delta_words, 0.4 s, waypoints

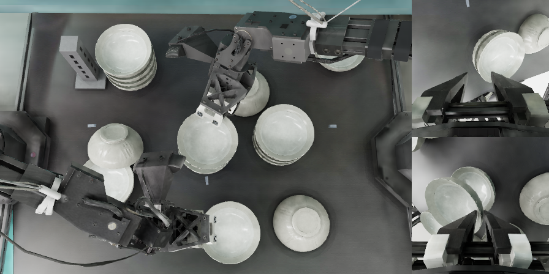R 20 680 230, -20 92 -33, 48 39 79, 9. L -33 691 11, 40 92 -1, 92 -40 -1, 37. Camera 799, -1 96 26, 100 1 0

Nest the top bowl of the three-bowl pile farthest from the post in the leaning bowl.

R left 3 down 23 away 2 tipnear 1 close 9 L right 8 down 17 near 1 tipaway 0 open 1
